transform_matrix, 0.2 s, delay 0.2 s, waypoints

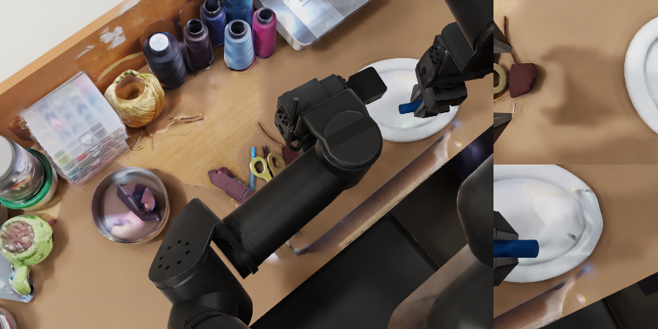R 230 -267 69, 0 0 -100, -88 47 0, 18. L 310 -44 68, 0 0 -100, -98 18 0, 61. Camera 152 205 965, 21 -17 -96, -63 -78 0
right matrix: -0.472 -0.881 -0.004 0.230 -0.881 0.472 0.002 -0.267 0.000 0.004 -1.000 0.069; gripper: 0.018
left matrix: -0.176 -0.984 -0.002 0.310 -0.984 0.176 0.003 -0.044 -0.003 0.002 -1.000 0.068; gripper: 0.061

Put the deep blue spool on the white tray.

right matrix: -0.481 -0.877 0.000 0.230 -0.877 0.481 0.002 -0.268 -0.001 0.001 -1.000 0.057; gripper: 0.000
left matrix: -0.178 -0.984 -0.001 0.313 -0.984 0.178 0.002 -0.042 -0.002 0.001 -1.000 0.050; gripper: 0.062
